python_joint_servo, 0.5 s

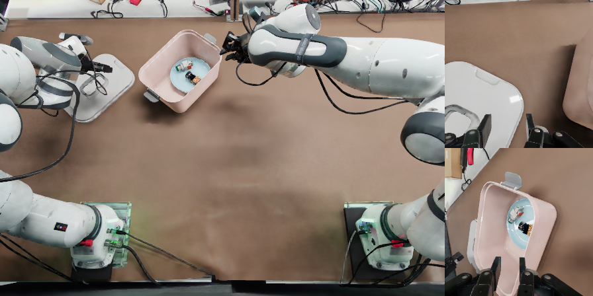R joints 39 27 5 -99 49 160 21, 571 40 254, 24 65 -72, -25 -68 -69, 24. L joints -12 10 14 -133 -64 159 72, 590 525 153, 42 -27 -86, -28 -95 16, 44. Camera -46 37 1051, 32 2 -95, 0 -100 -2
right.servo_j([0.680, 0.463, 0.089, -1.731, 0.852, 2.791, 0.370])
right.gripper.move(0.024)
left.servo_j([-0.216, 0.171, 0.247, -2.330, -1.118, 2.779, 1.253])
left.gripper.move(0.044)

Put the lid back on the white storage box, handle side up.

left.servo_j([0.052, 0.395, 0.240, -2.164, -1.367, 2.517, 2.081])
